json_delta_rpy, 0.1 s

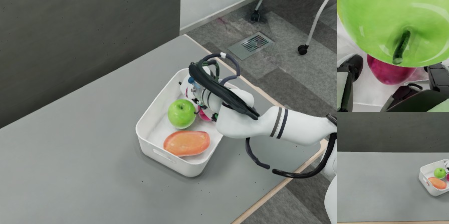R 322 -352 39, -38 -40 -83, 80 -60 -7, 88, tips 34 11 155, 32 127 164, 8 64 88, -10 70 89, -30 71 85. Camera 161 222 766, 28 -54 -79, -88 -47 0

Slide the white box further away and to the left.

{"arm": {"position": {"x": 0.5, "y": 0.5, "z": 1.2}, "rotation": {"roll": 0.1, "pitch": -0.3, "yaw": 0.0}, "grip": 0.91}}
